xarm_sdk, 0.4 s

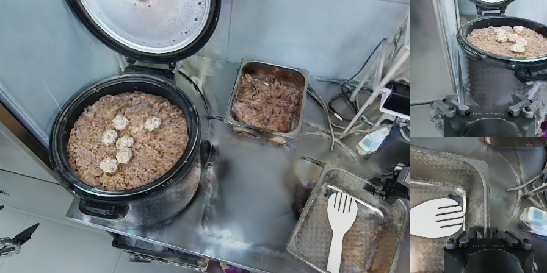R 432 -476 78, 44 16 -88, 79 -53 30, 24. L 302 448 276, 73 -35 -58, -41 -91 2, 102. Camera 95 34 951, 51 -1 -86, -2 -100 0
right.set_servo_cartesian([431.5, -475.8, 78.4, 161.2, -20.9, 63.2])
right.set_gripper_position(200)
left.set_servo_cartesian([302.1, 448.0, 276.1, 177.8, -54.3, -22.8])
left.set_gripper_position(850)

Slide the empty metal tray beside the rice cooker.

right.set_servo_cartesian([488.4, -482.5, 85.6, 159.4, -20.7, 68.6])
right.set_gripper_position(3)
